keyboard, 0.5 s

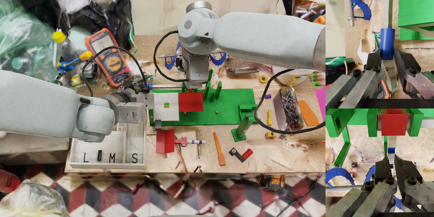R 79 761 495, 0 97 26, -100 1 -2, 8. L -66 764 449, 30 67 68, 1 71 -70, 18. Camera 844, -1 90 44, 100 1 0

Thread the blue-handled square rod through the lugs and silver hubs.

R> x8 L> a3 r2 s3 q1 j1 x7
